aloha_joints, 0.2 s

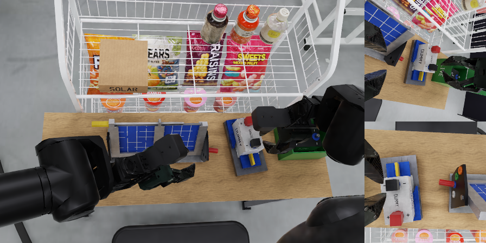R joints -56 -49 86 -124 -8 69 52, 355 -156 38, -1 12 -99, 100 3 -1, 30. L joints 108 109 61 -133 54 15 4, 295 68 78, 27 -70 -67, -93 -36 1, 32. Camera 133 204 854, 31 -15 -94, -5 -99 14
[1.878, 1.894, 1.064, -2.329, 0.950, 0.263, 0.064, 0.36, -0.971, -0.862, 1.496, -2.166, -0.140, 1.209, 0.902, 0.33]

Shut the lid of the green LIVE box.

[1.878, 1.894, 1.064, -2.329, 0.950, 0.263, 0.064, 0.36, -0.951, -1.044, 1.416, -2.201, -0.204, 1.023, 0.917, 0.34]
